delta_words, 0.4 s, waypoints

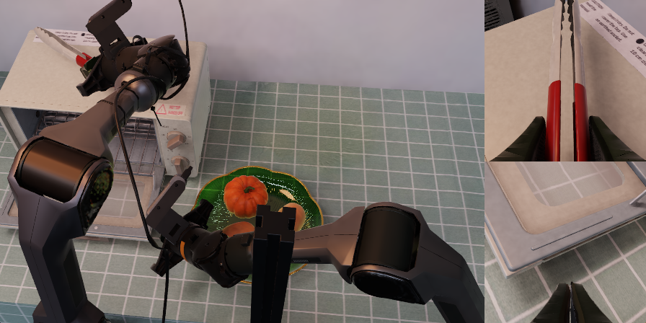R -133 865 473, -46 68 57, 58 -26 77, 0. L -258 678 687, -67 56 49, 60 3 80, 23. Camera 926, 0 81 58, 100 0 0

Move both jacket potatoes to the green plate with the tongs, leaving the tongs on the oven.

R tipaway 0 L left 6 down 16 away 4 tipnear 1 close 23
